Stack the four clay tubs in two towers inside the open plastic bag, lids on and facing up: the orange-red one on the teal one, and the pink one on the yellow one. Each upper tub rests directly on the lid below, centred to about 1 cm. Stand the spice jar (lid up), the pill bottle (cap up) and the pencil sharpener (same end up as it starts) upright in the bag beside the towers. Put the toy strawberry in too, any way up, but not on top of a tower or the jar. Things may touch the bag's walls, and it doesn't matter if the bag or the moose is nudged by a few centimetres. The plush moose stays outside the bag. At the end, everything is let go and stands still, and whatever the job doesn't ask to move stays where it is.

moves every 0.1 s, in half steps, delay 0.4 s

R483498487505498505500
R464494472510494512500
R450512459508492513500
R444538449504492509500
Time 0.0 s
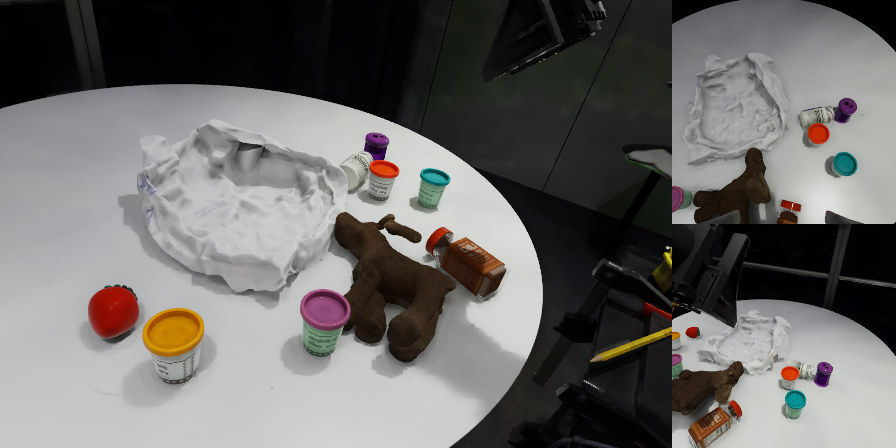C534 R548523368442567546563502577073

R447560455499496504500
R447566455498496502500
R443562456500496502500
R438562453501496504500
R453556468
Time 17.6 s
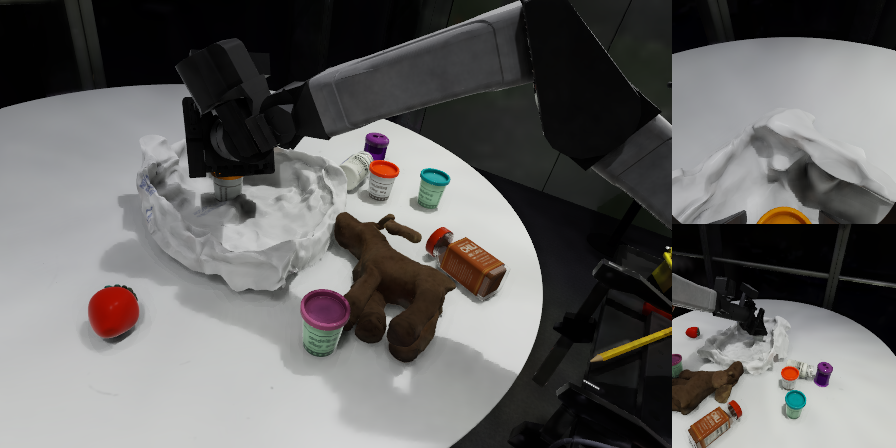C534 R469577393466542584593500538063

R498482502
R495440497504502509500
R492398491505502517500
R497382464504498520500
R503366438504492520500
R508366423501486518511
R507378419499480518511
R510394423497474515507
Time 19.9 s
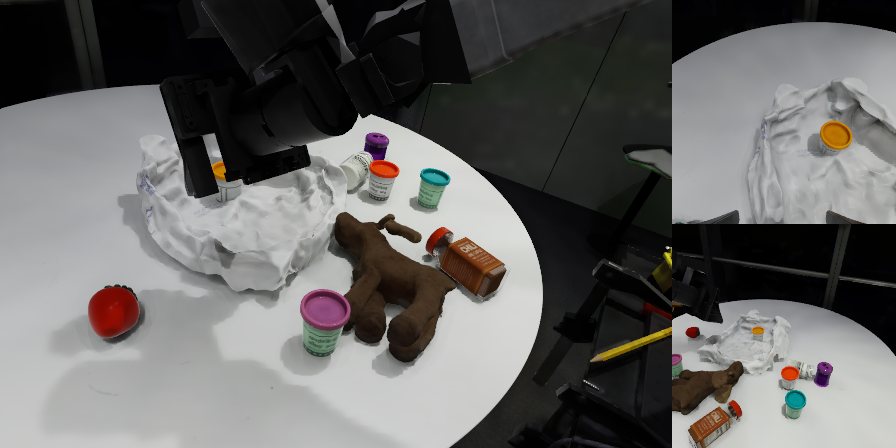C534 R477558350440552560571500571074

R477506433495476495500
R468512425495474493500
R457518421493470493500
R458524426493472493500
R466524437495474493500
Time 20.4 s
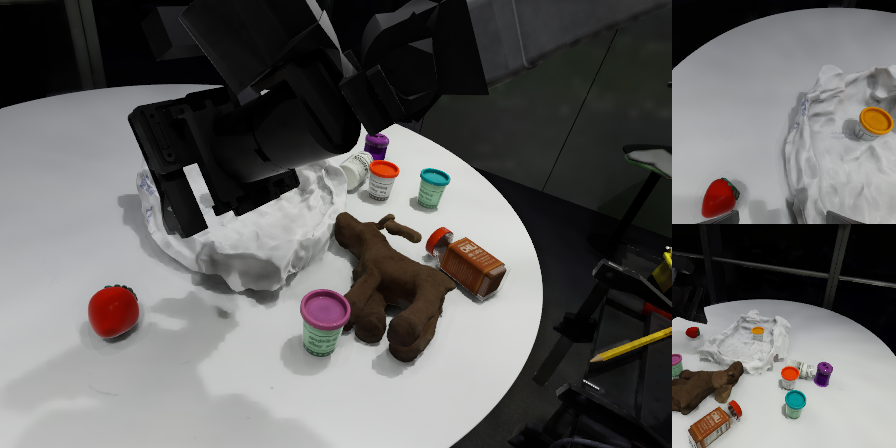C534 R475560336434557549560500580074

R473526462497482493500
R476526482499486494500
R479526494499490496500
R482524499499492496500
R482518501500494498500
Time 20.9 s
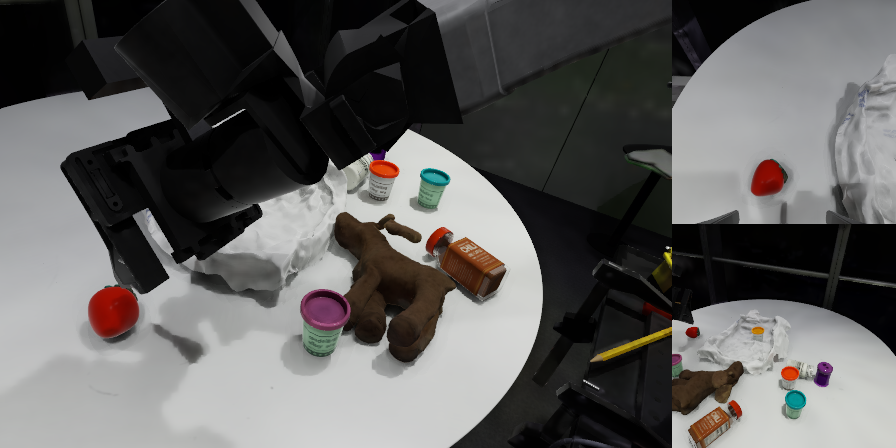C534 R469564323430561536546502589074

R480510504
R480506504500496500500
R478506504
R478506504
R485504505
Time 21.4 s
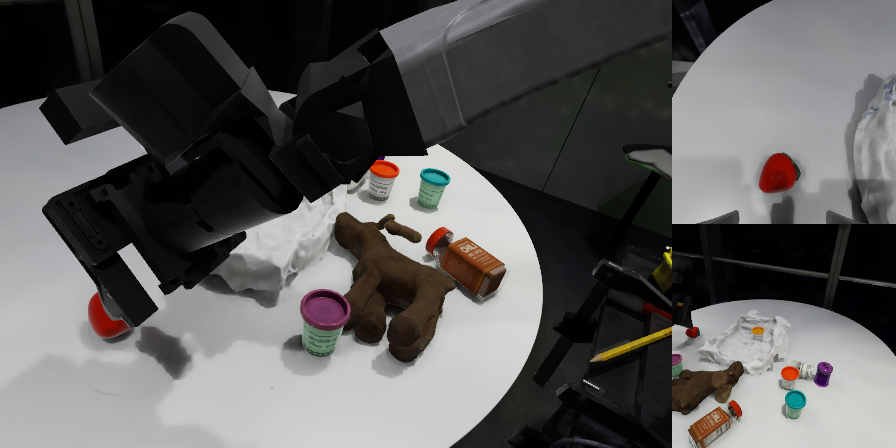C534 R467570321430564532542500591074

R489500506
R489496506
R489494504
R489494504
R489494506
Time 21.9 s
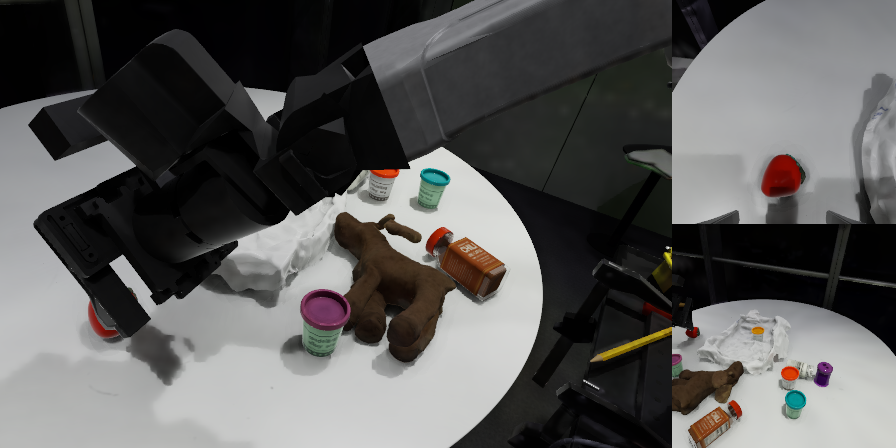C534 R465573320431565531541500591074

R491494506
R495496505
R497500505
R499500504
hold
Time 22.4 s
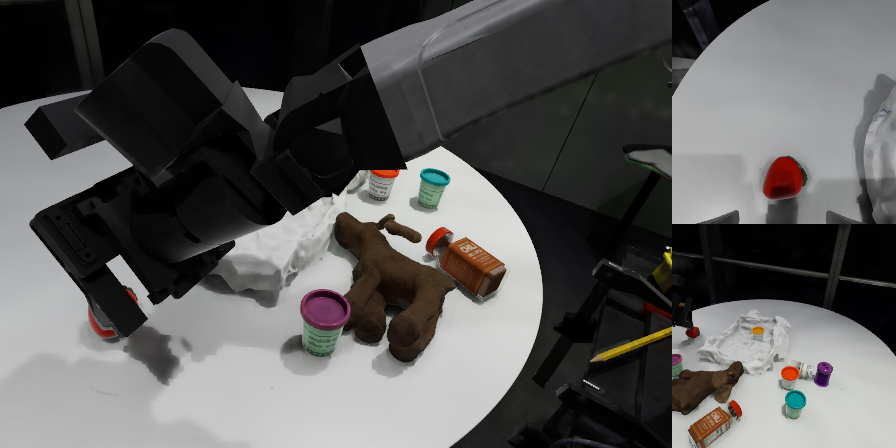C534 R464573320430565531540500592074

hold
hold
hold
R489514504500498500500
R477530508
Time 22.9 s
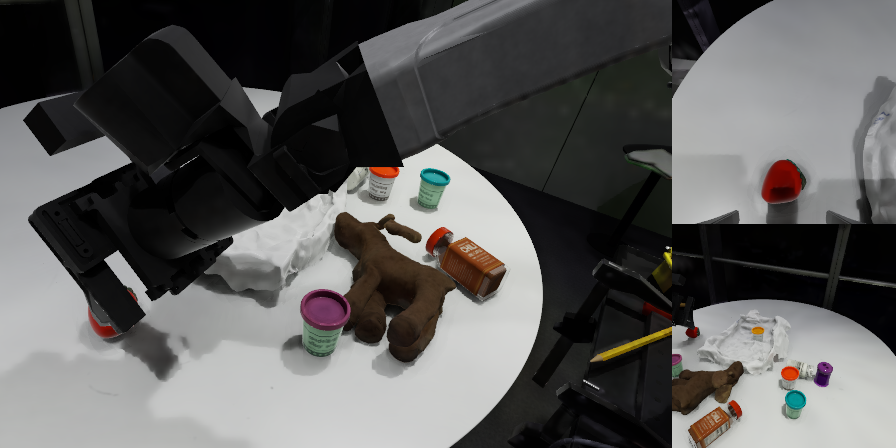C534 R464573321430564531540500592074

R479530510
R481532510
R481524508
R473516507
R476512504
R483508505
R485506505
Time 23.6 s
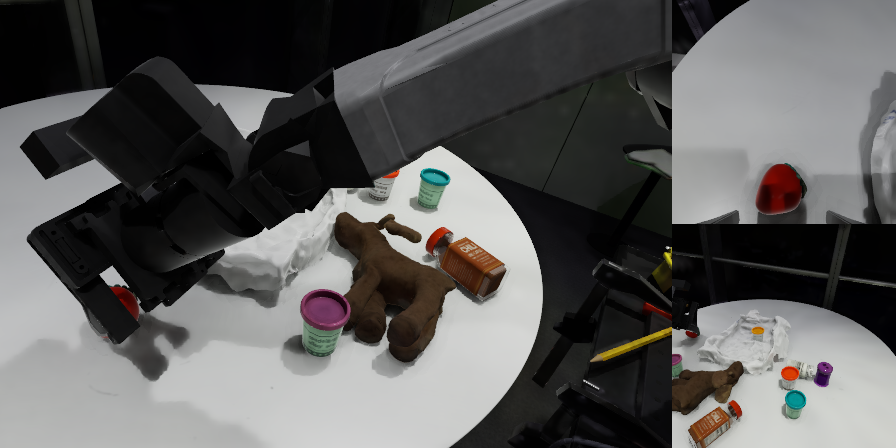C534 R462578322431566530540499592074

R484506503
R482508503
R482510503
R483510505
R487504505
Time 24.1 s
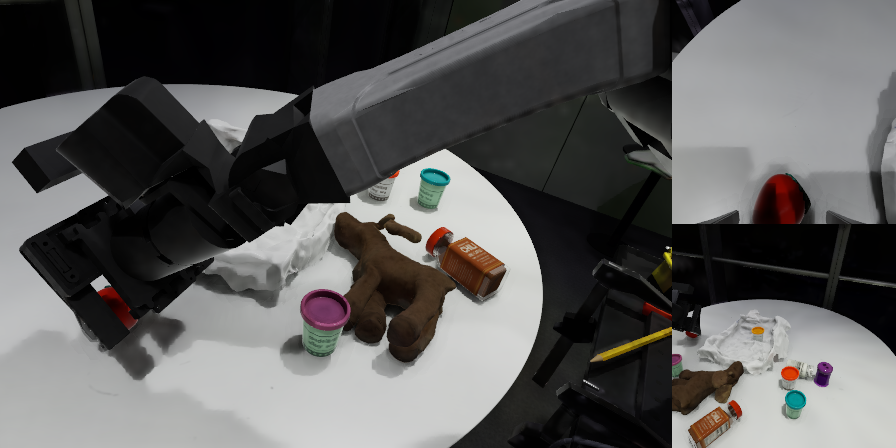C534 R458582324431566530539499592074

R493500503
R494494501
R494494499
R494494499
R494494499
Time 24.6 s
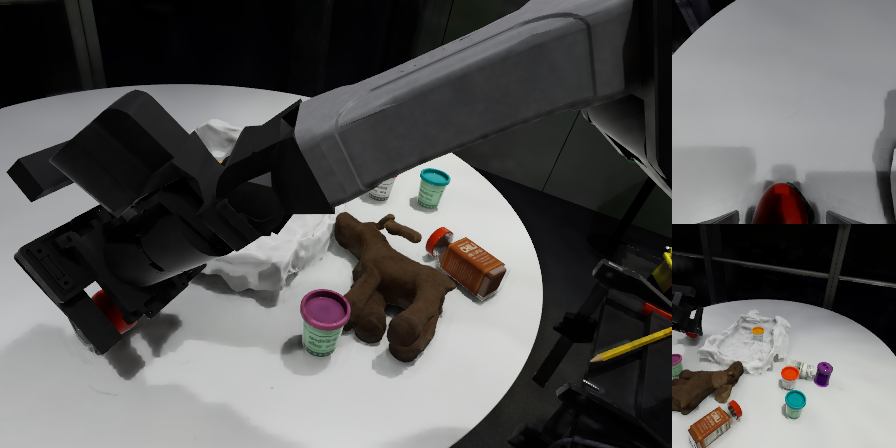C534 R457585324431566530539499592074

R494494499
R494494499
R494496499
R496498499
hold
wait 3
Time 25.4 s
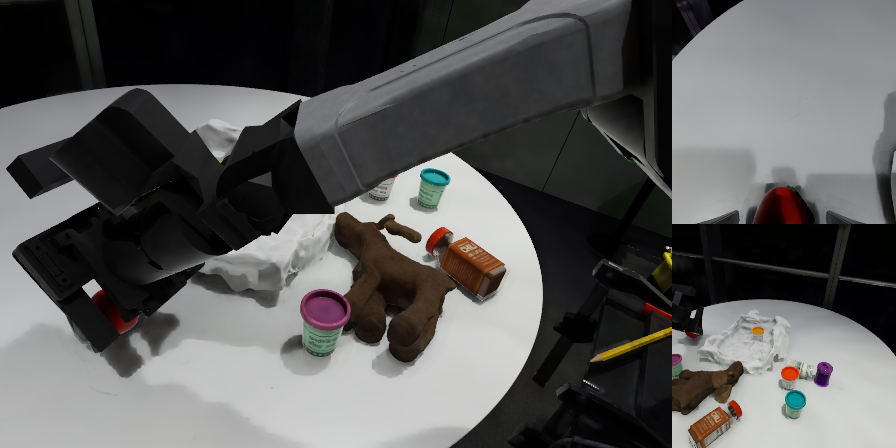C534 R456584324430565530539500592074

R502502500500500500460
R502502500500500500460
R502502500500500500460
R502502500500500498460
R502502500500500498460
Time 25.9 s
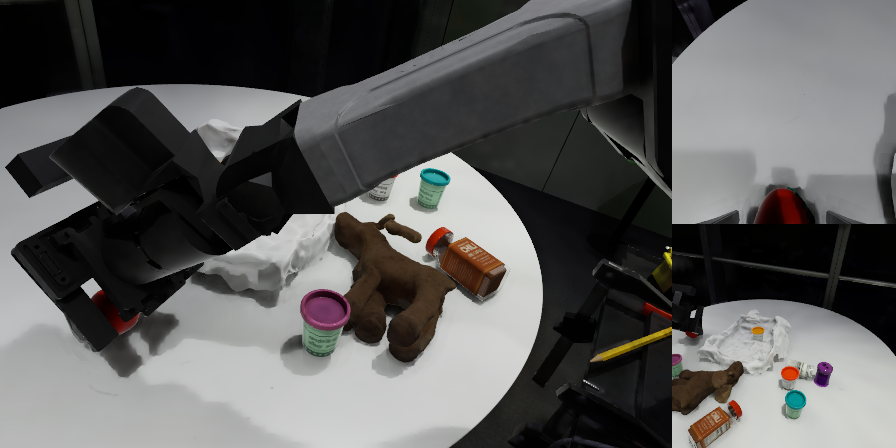C534 R456584324430564530539500592067

R502502500500500498460
R502502500500500498460
R496454501501500504490
R492406500502500510490
R502374510501506508490
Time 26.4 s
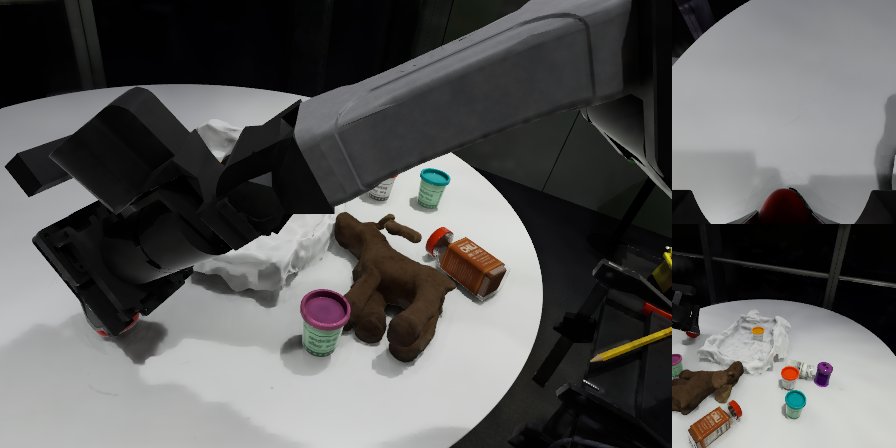C534 R455584324429564530539500592040

R514346522503512506490
R512354520503512507490
R526368542503516507490
R544394561501518504490
R563420578500520498490
R571434588500522498490
R569438587498520500490
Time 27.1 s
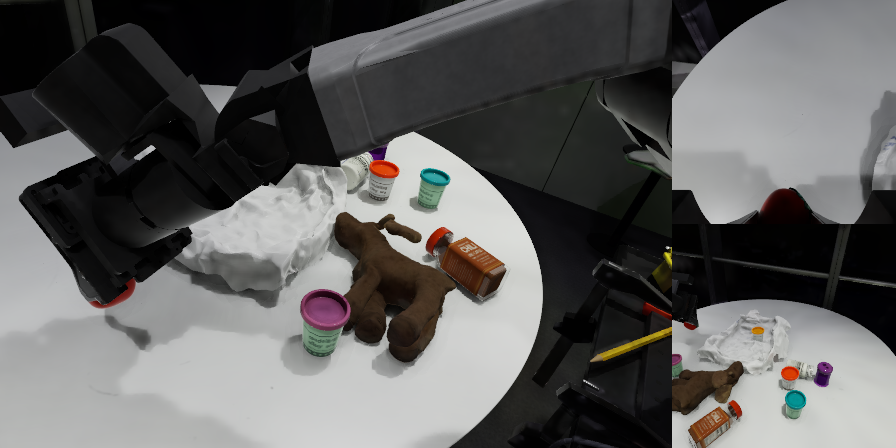C534 R455572325429563531540500592040

R564434580499518504490
R559436575499516506490
R556440573500514508490
R554444573500514508490
R539448556500510510490
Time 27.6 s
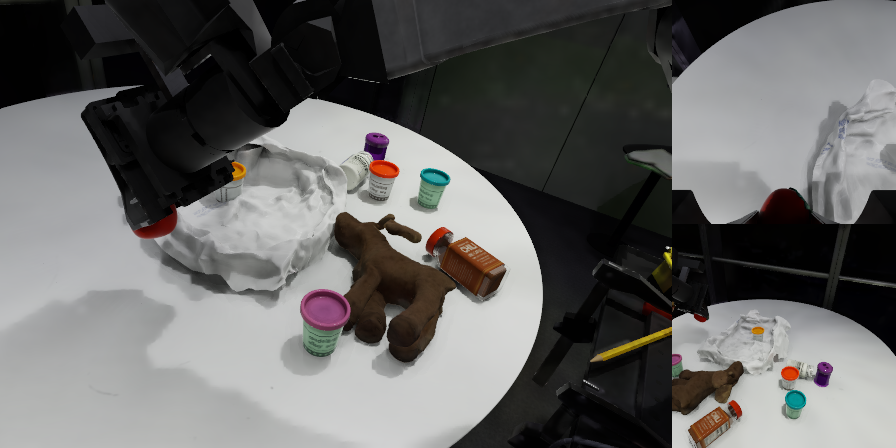C534 R464562339432563538549500587040

R535454557500510510490
R537460558502508512490
R545464567502510510490
R535462557502508512490
R532462561504510511490
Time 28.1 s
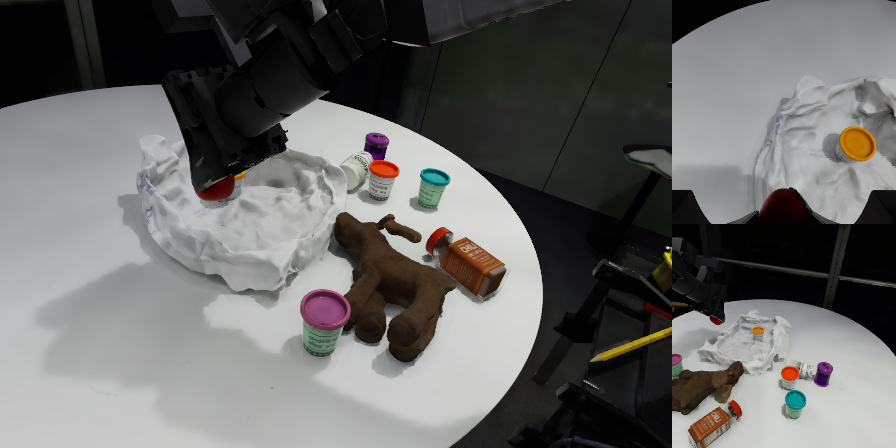C534 R474560355438564545558500581040

R534468561505508513490
R539474566504510511490
R532470553504508511490
R528484552504508509490
R522496543503506507490
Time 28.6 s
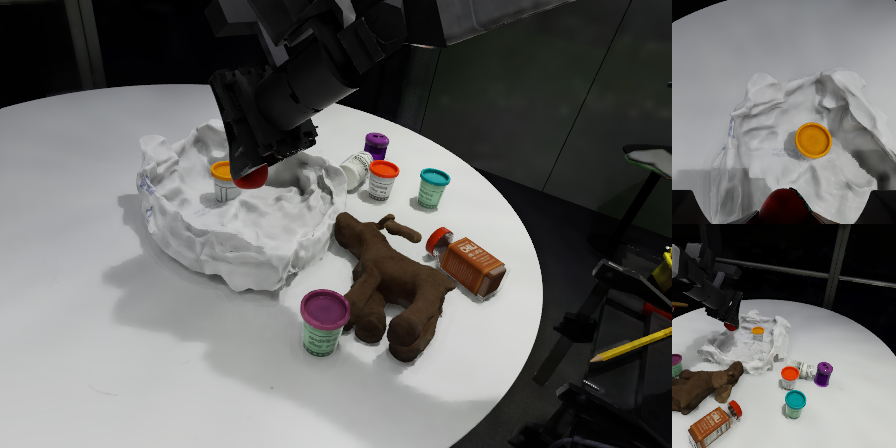C534 R482562367441565549564500577040

R521506537503504506490
R518508529501502504490
R509516525
R503524518500502502490
R498532511
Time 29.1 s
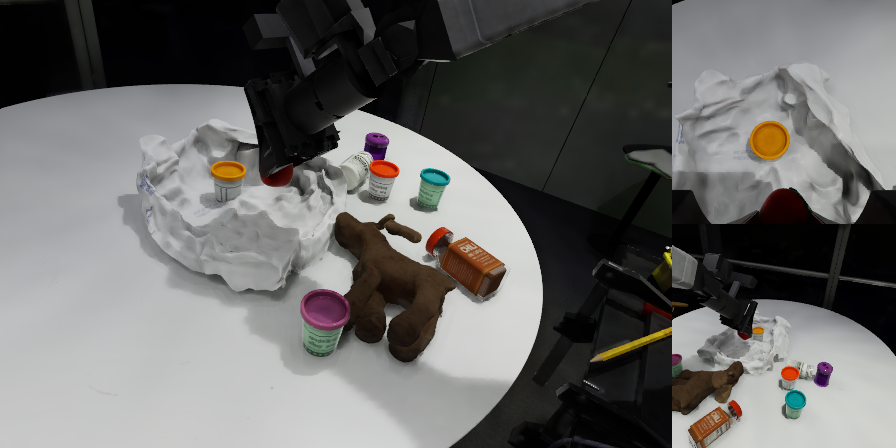C534 R489567378445565552569500573040

R499538506
R501534506500502498490
R501526508
R500520508
R498520511
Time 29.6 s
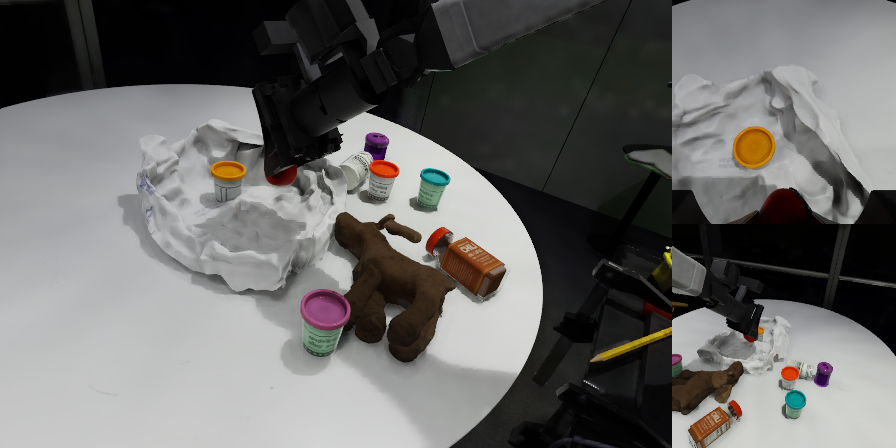C534 R490569382445564553570500572040

R500520510500504500490
R502514510
R501506508
R500498508
R497494507
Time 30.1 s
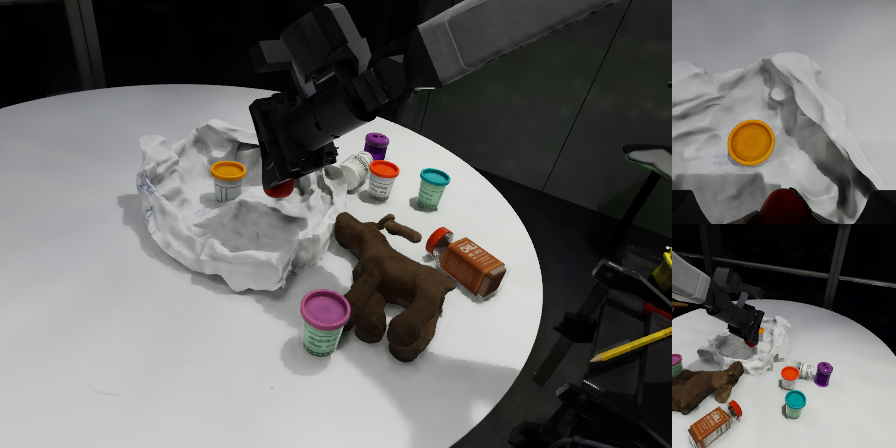C534 R490574382445565553570500572040

R497494507
R497494507
R497494507
R497494505
R497496505
R496496503
R498496500
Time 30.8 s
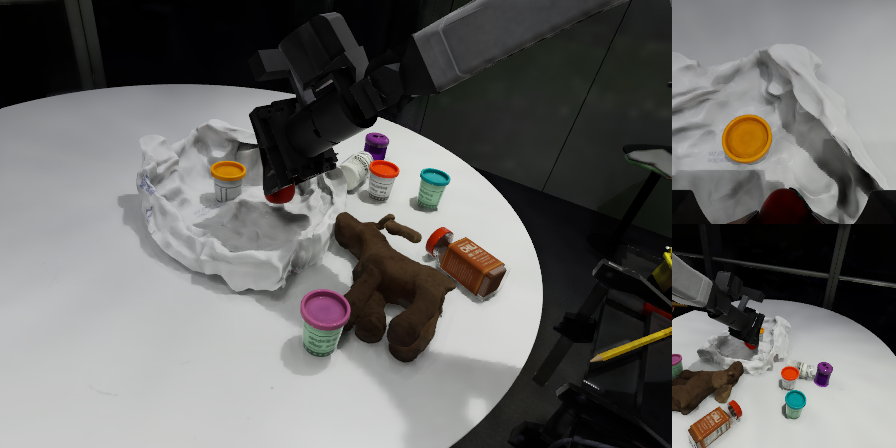C534 R490576382446565553570500571040

hold
hold
hold
R490512500
R482520499500500498490
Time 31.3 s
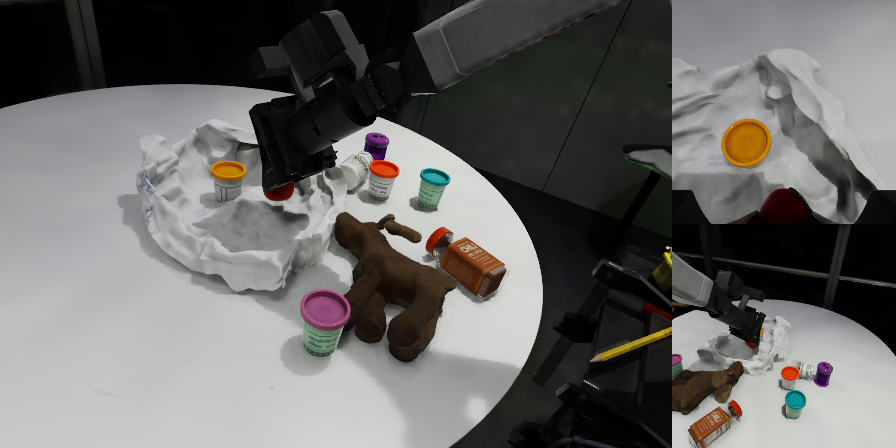C534 R490576383446565553570500571040

R477526498
R481526497
R489516496499498496490
R489512498
R492510500500498500490
R494516499
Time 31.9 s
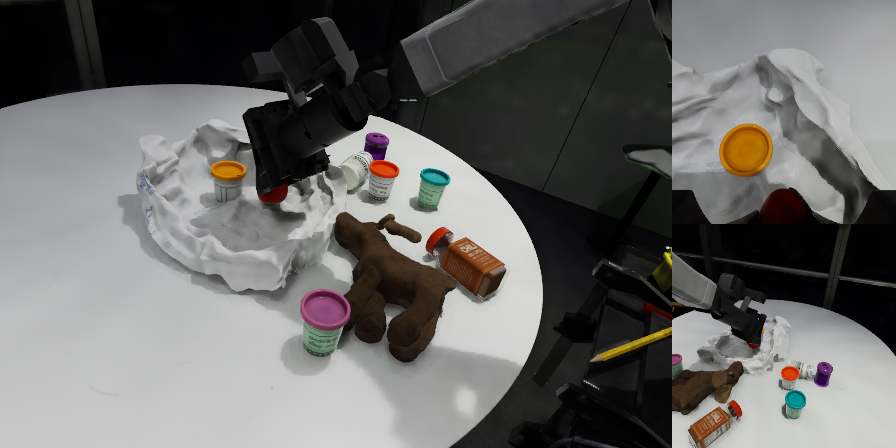C534 R487578384446565554571500571040

R496520501
R494520501
R494512501
R493504497
R493498497
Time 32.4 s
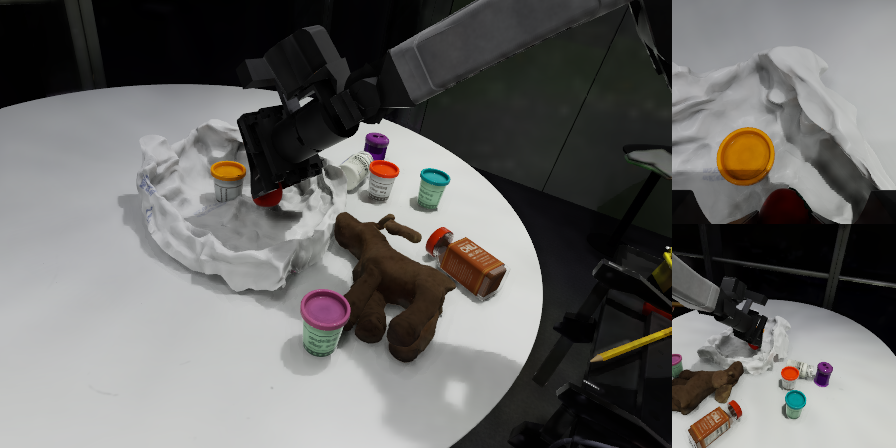C534 R485581385446565554571500570040

R493498497
R495498497
R495500495
R497500494
R497502496
hold
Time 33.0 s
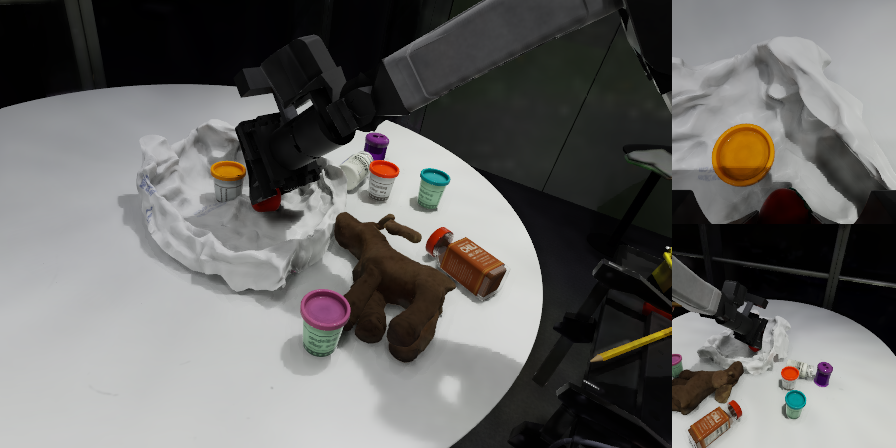C534 R485583385446565554571500570040

R500502498500500500519
R500502498500500500519
R500500498500500500518
hold
hold
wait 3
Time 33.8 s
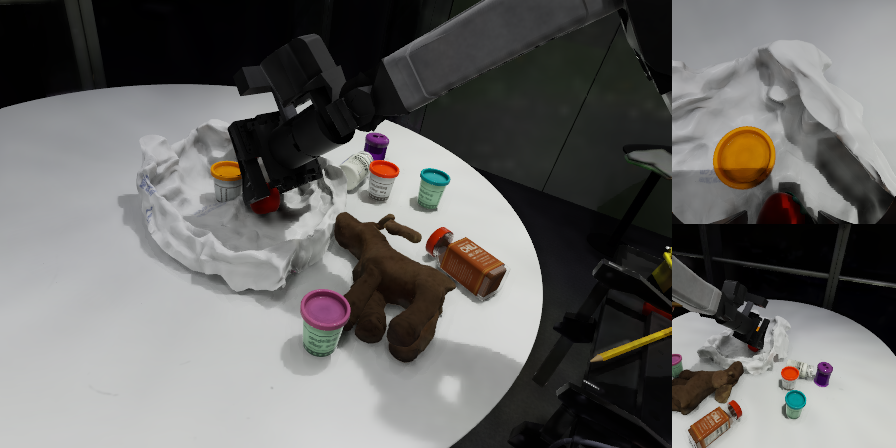C534 R485582386446565554571500570059

R502468491503500504500
R505432483503498507500
R519414462501494508500
R532394441501490508500
R537390424502482510515
R538400418504476511515
R538424422504474509509
R542446421503472507500
R542456419503472507500
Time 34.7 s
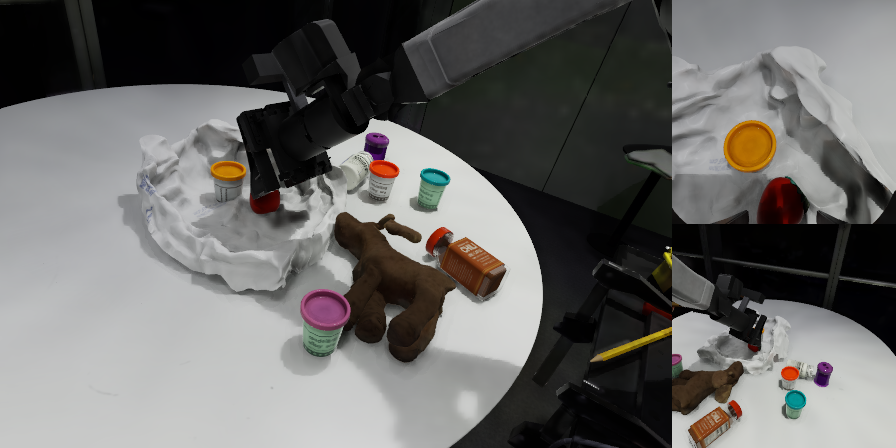C534 R488575382444564553570501572061

R545458412505470507500
R526458434506476509500
R524458434506476511500
R530460433506476511500
R546466418506474509500
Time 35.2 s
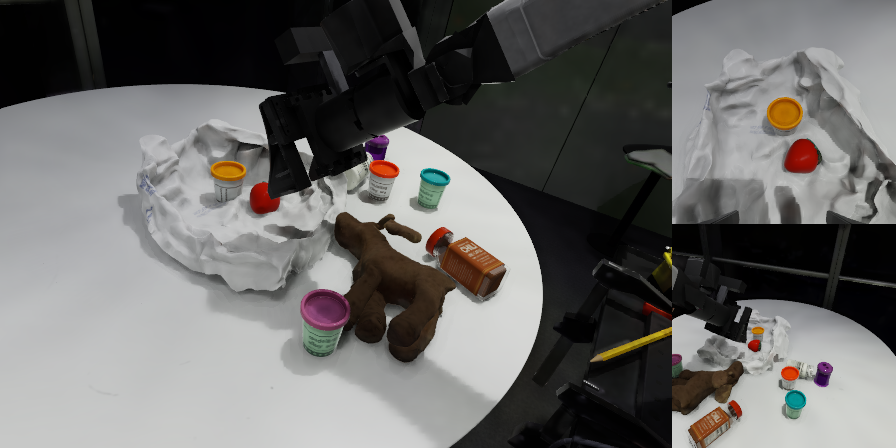C534 R497567367436562545559503581075

R533466435505478507500
R531466435504478509500
R534470433504478509500
R550476419503474507500
R537478434503478507500
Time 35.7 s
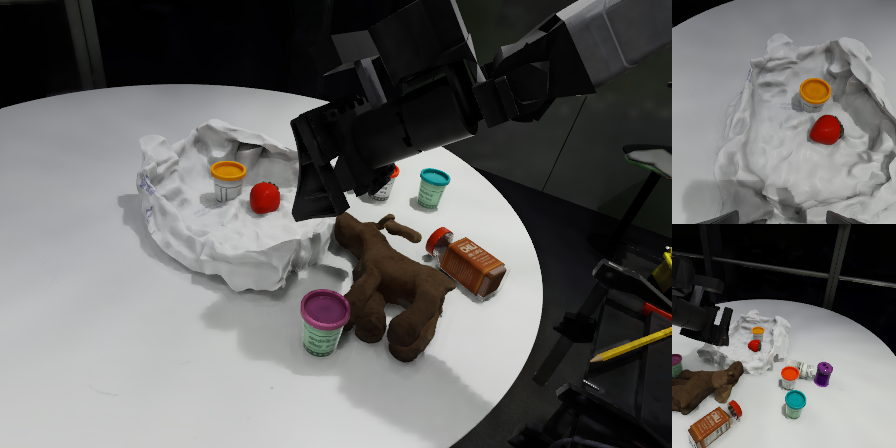C534 R503564354429560536547503588075

R535476437503478507500
R539476434505478507500
R552480419505474507500
R541482437503478506500
R542484439503480506500
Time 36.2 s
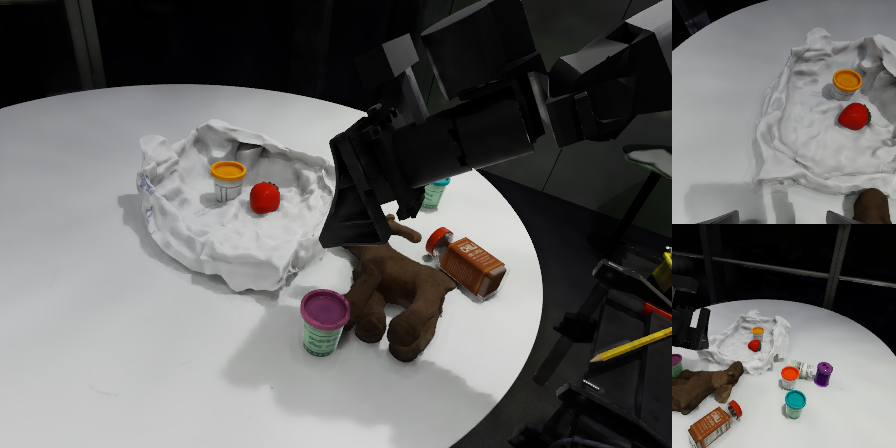C534 R510562342423558527535503593075

R542488443503482504500
R551492436502480502500
R543494447502482500500
R527510473504490497500
R516528489503494493500
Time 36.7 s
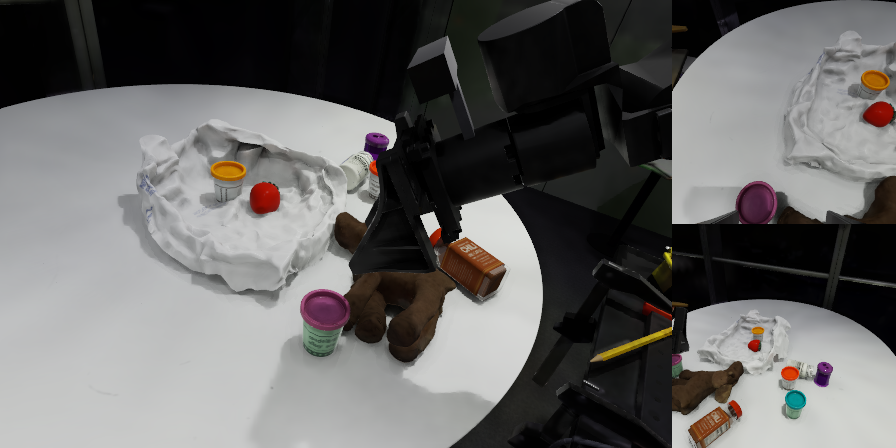C534 R516560330419556518524503597075

R511540496502496491500
R508542499502496491500
R508536499503498493500
R506526499
R504524499
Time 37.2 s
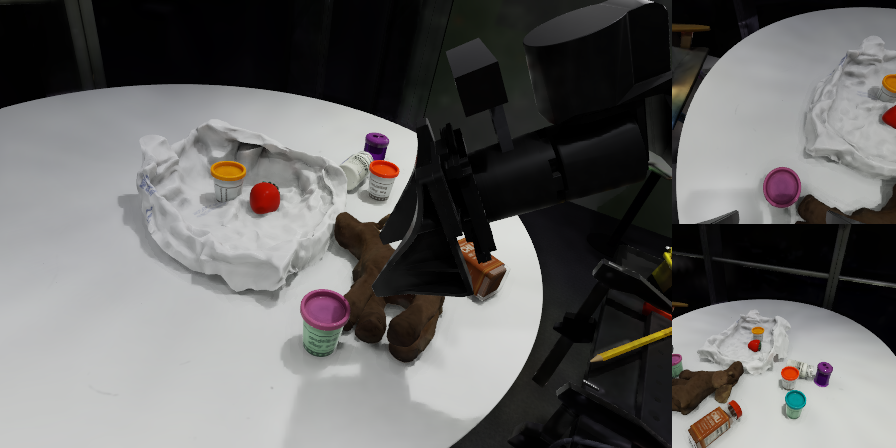C534 R519559324417554512516503599075

R504526501
R506526501504498497500
R508520500
R512514500
R512510500
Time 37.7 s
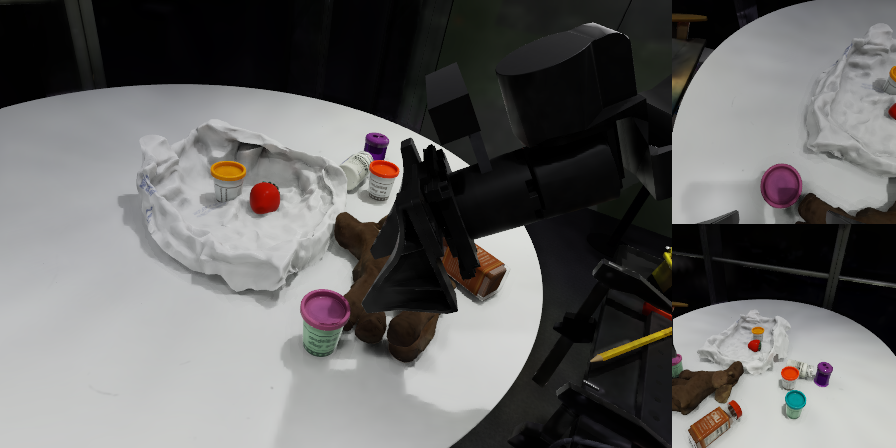C534 R517564324418556512516502599075

R514510499
R514510499
R514512499
R514510499
R508504500
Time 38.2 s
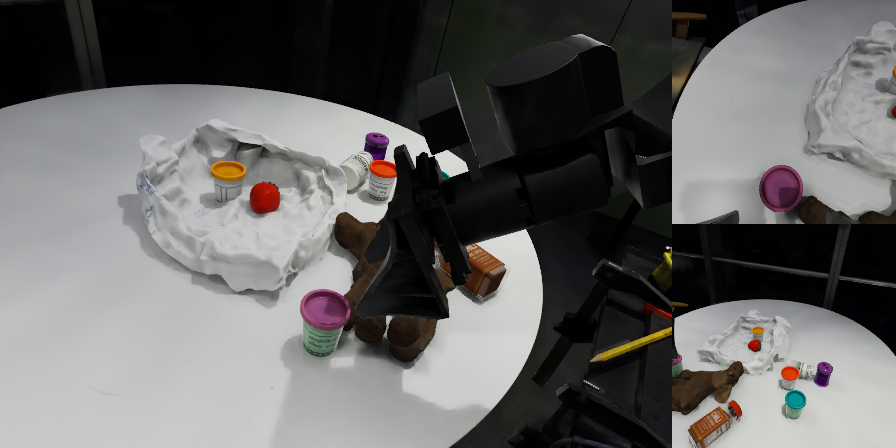C534 R516565324418556512516501599075

R504498499
R500492500
R500492500
R498492500
R498492498
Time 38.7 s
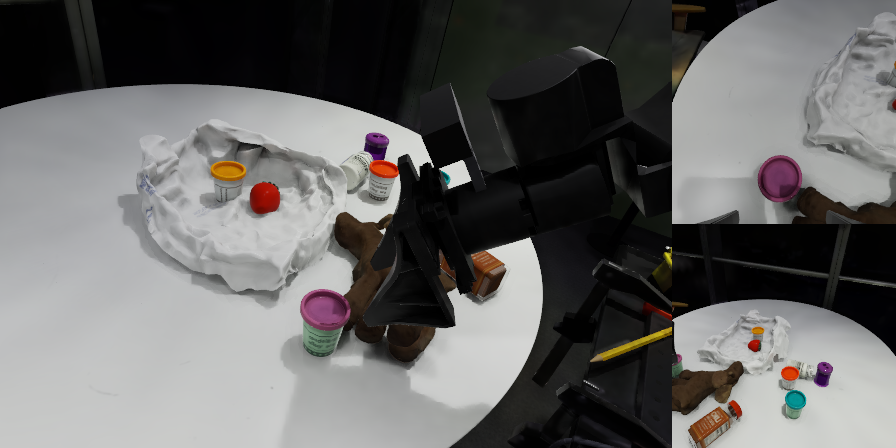C534 R518567324420558512515500599075

R500494500
R500494500
hold
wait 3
R472502501501502504500
R444502504501504508500
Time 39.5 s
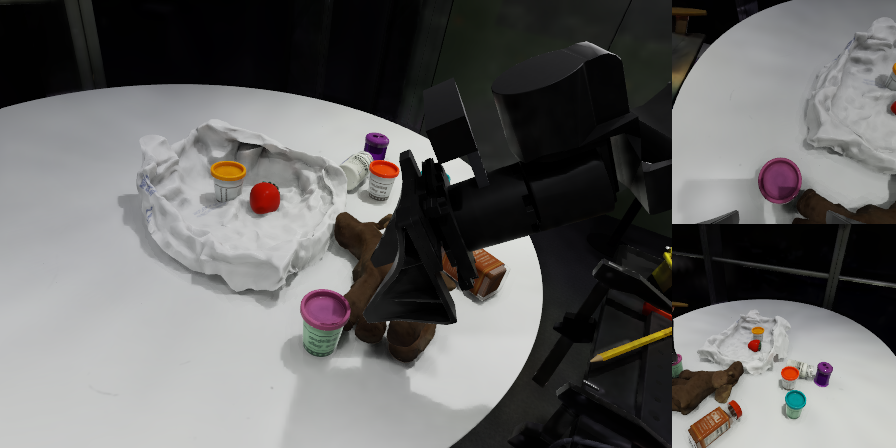C534 R518566324419557512515500599075

R426522508501502506500
R422530508501502506500
R435524510501502508500
R443518511500502508500
R447512512500502508500
R448510514500502508500
R465510509501502504500
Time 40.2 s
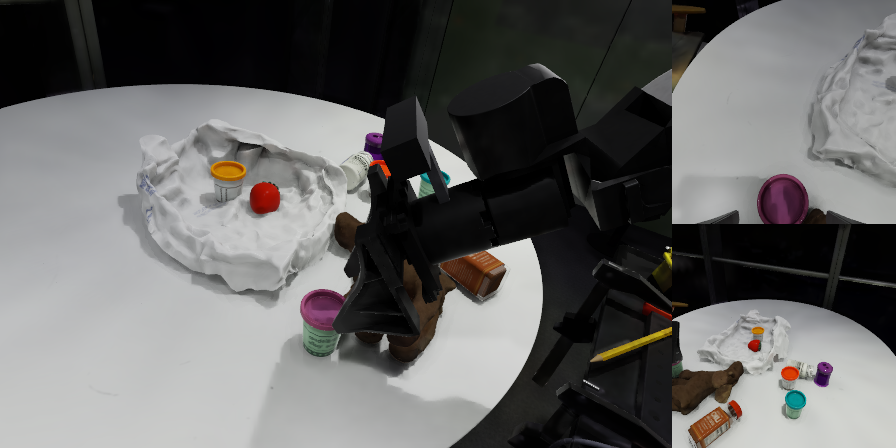C534 R511572324419557512514500599075

R480510504
R490510502500500500500
R494514503
R500520502499500496500
R506526501499500494500
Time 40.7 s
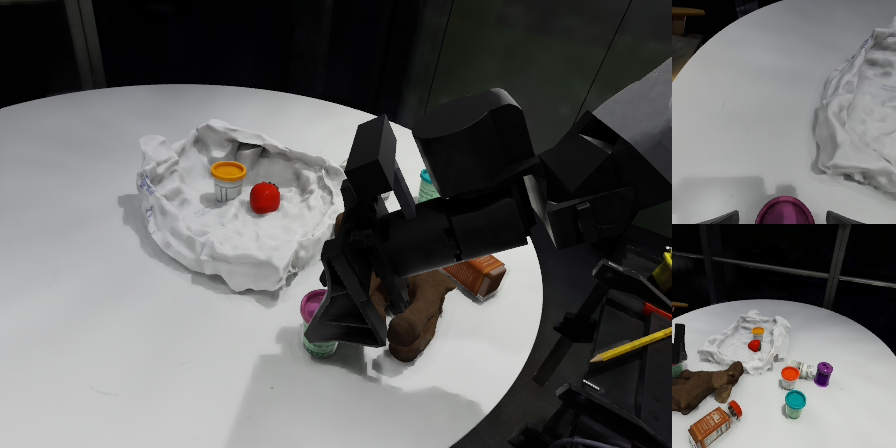C534 R506575324418556512514500599075

R508528500499500492500
R508528500499500492500
R508528500499500492500
R508526500499500492500
R508528500499500492500
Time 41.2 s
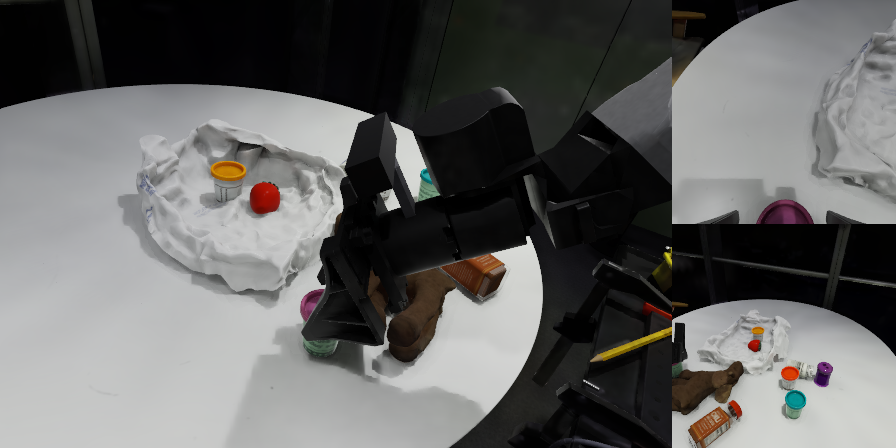C534 R505575324417555512514500599075

R506524501499500494500
R504516501
R502506502
hold
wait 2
R498498498500500500460
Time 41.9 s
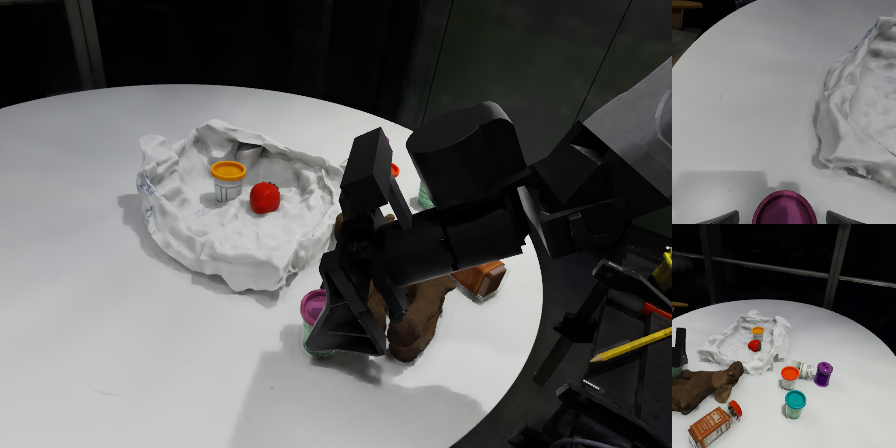C534 R507578324419558512514500599075

R498498500500500500460
R498498500500500500460
R498498502500502500460
R498498500500500500460
R498498500500500500460
R486458503501502508490
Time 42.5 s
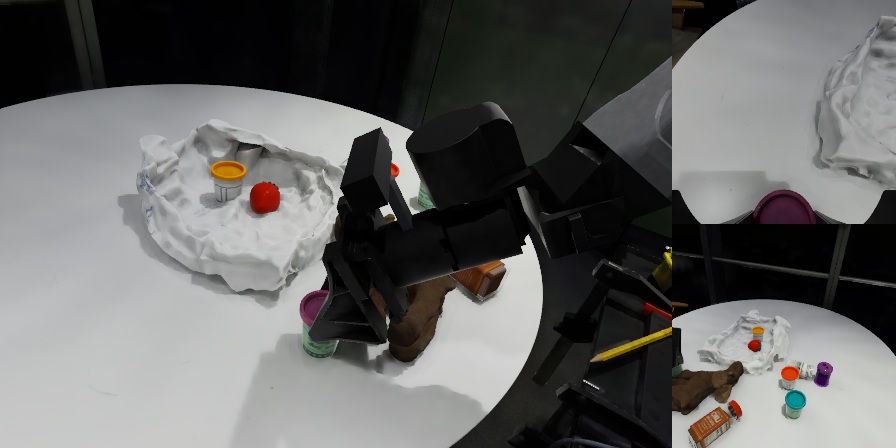C534 R507578324419558511514500599048

R474416503503502514490
R477380508503508514490
R480346514503512514490
R473370542501516508490
R474420566499518496490
R491476559498514488490
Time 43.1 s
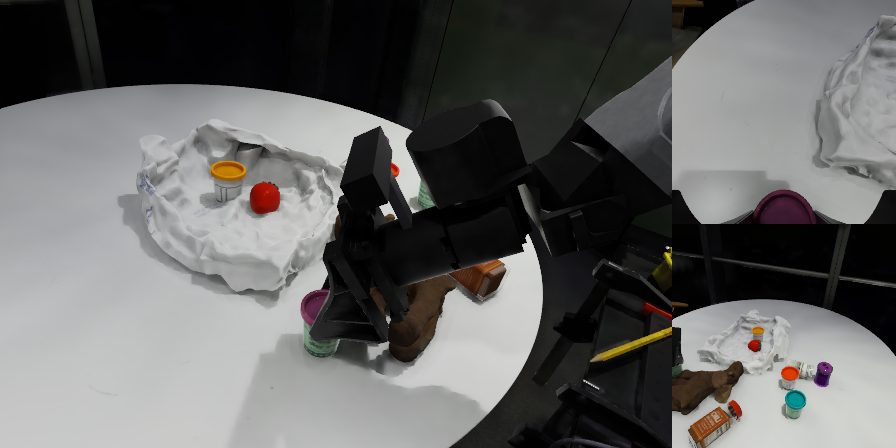C534 R507577324419558511514500599047

R498502567497514484490
R496506564497512484490
R479488571498512490490
R477474553499506496490
R474468558500506500490
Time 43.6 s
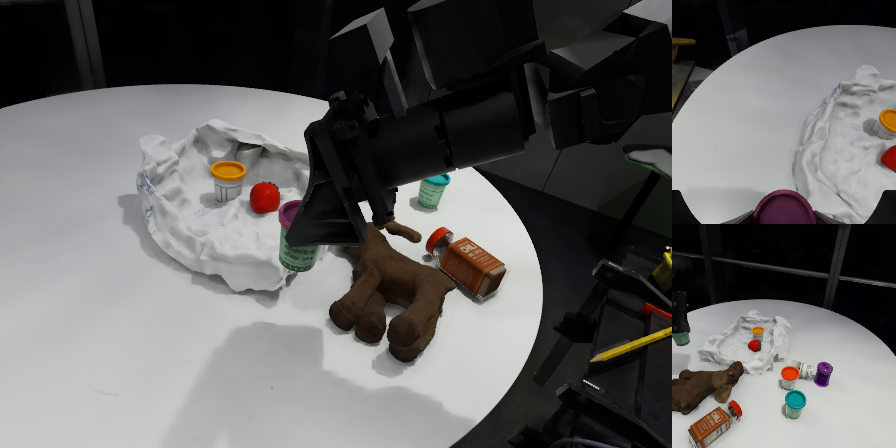C534 R499557333417552518522500598047

R475474560500506498490
R468478571500508498490
R480482555500506498490
R478480557500506498490
R474480558499506496490
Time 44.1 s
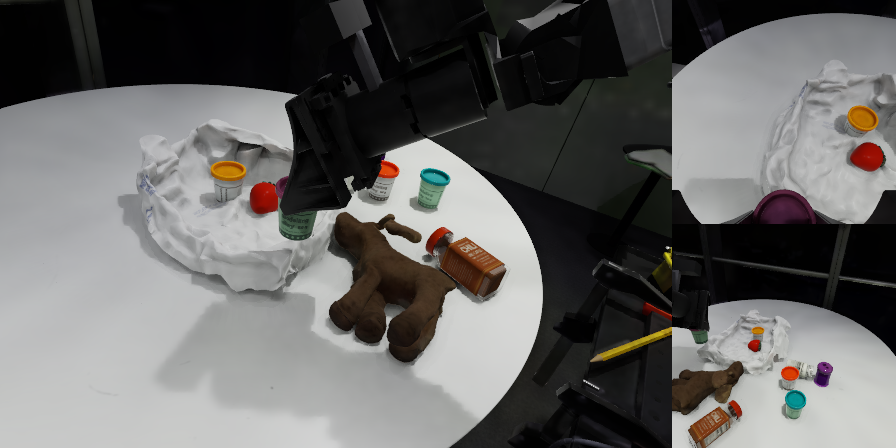C534 R496556345421556524529501596047

R465476572500508498490
R466472582500510498490
R471474587502510498490
R471476583500510498490
R472478578499510496490
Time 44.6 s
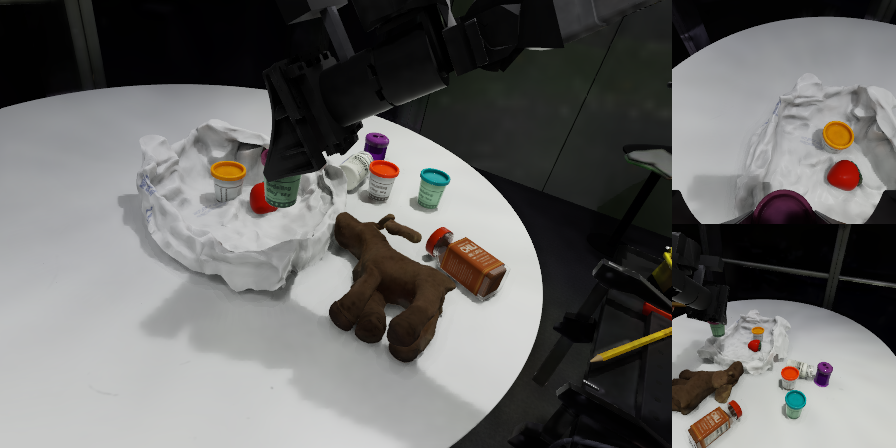C534 R490554358423557528535501594047

R473482572499510496490
R478484565499508496490
R485488552499506496490
R494506532499504494490
R497520515499502494490
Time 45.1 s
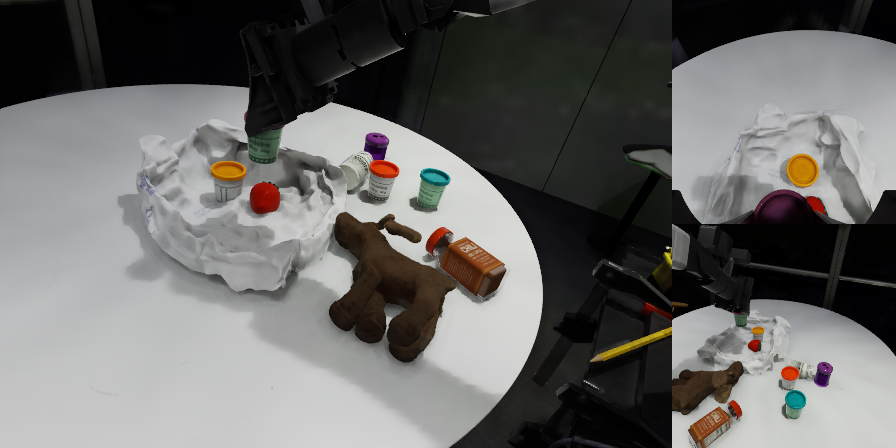C534 R483550375425556535543501590047

R497528505499500494490
R494526503
R495518505
R493510505
R491508506502502502490
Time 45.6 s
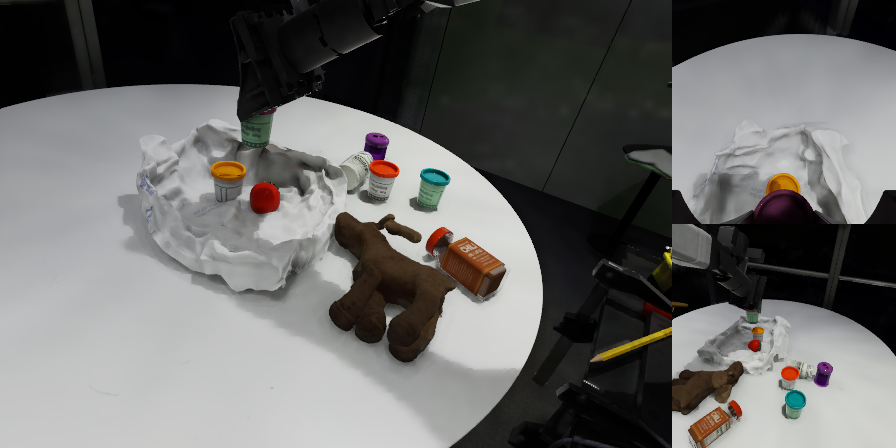C534 R480551383427557538547501588047

R491510506
R489510508
R490504510
R492498510
R492494510
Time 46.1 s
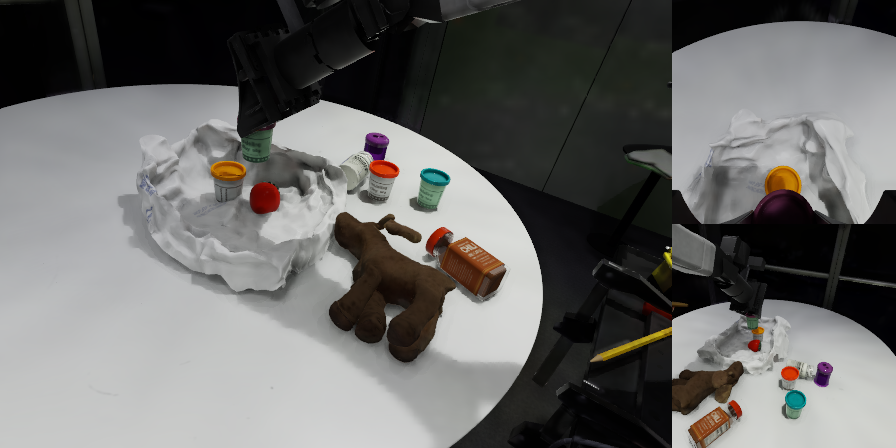C534 R480556383429559537547501588047

R492492510
R492492510
R491492508
R493494507
R495496505
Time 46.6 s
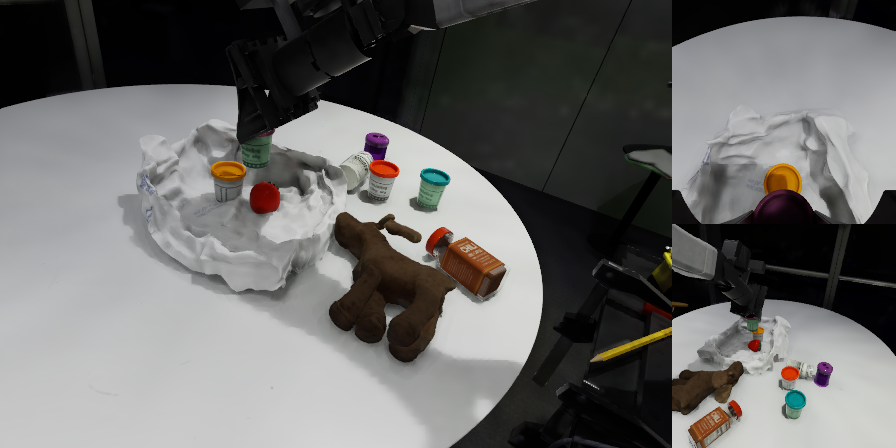C534 R480558383429560537547501588047

R499498504
hold
hold
hold
hold
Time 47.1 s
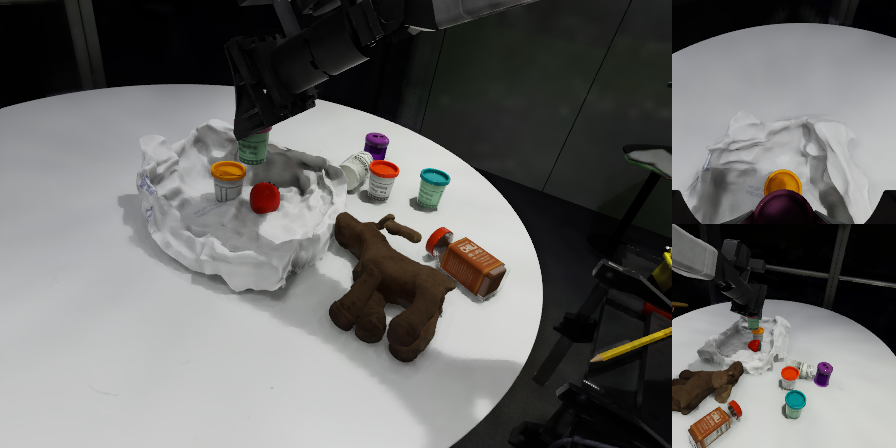C534 R479557384428558538547501588047

R483508507498500498490
R466516513
R468514512
R475514507
R481510506
R477506506
R481506506500500498490
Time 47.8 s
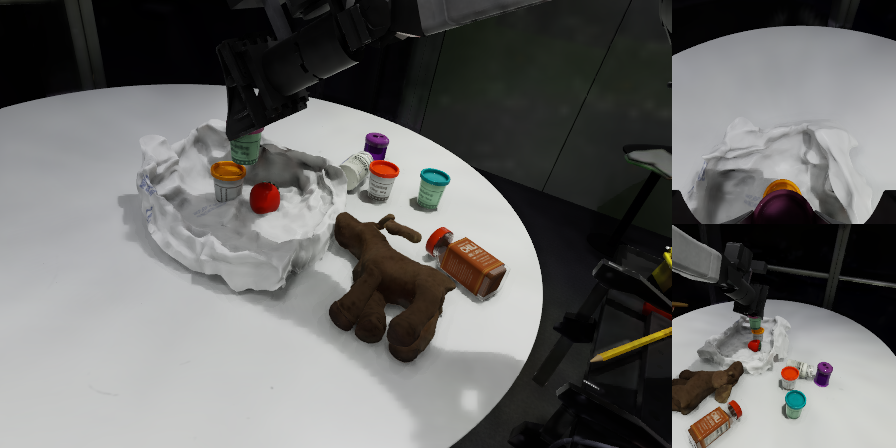C534 R475559386427557538547501588047

R488508502500500498490
R490508502500500500490
R490502500
R494496499500500500490
R498496498498500498490
